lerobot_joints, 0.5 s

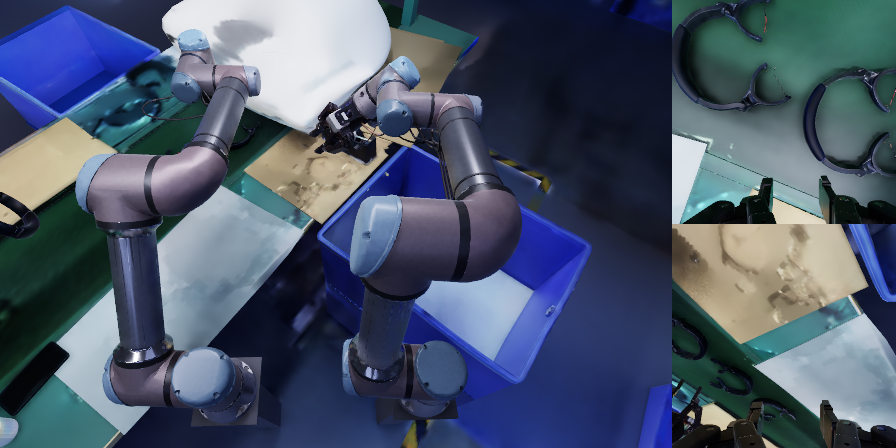R joints 84 -76 91 -99 -46 -115, 589 10 285, 0 70 -71, -95 -22 -22, 50. L joints 86 -46 54 -100 -91 -258, 797 325 156, 2 -2 -100, 97 -26 3, 40. Camera -146 -21 1048, 52 -2 -85, -3 -100 0
{"right_j1.pos": 84.2, "right_j2.pos": -76.3, "right_j3.pos": 90.9, "right_j4.pos": -98.9, "right_j5.pos": -46.4, "right_j6.pos": -115.4, "right_grip.pos": 57, "left_j1.pos": 86.1, "left_j2.pos": -45.8, "left_j3.pos": 54.3, "left_j4.pos": -100.2, "left_j5.pos": -90.6, "left_j6.pos": -258.5, "left_grip.pos": 46}

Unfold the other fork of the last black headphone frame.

{"right_j1.pos": 84.2, "right_j2.pos": -76.3, "right_j3.pos": 90.9, "right_j4.pos": -98.9, "right_j5.pos": -46.4, "right_j6.pos": -115.4, "right_grip.pos": 57, "left_j1.pos": 86.0, "left_j2.pos": -46.2, "left_j3.pos": 54.5, "left_j4.pos": -100.2, "left_j5.pos": -90.6, "left_j6.pos": -258.6, "left_grip.pos": 46}
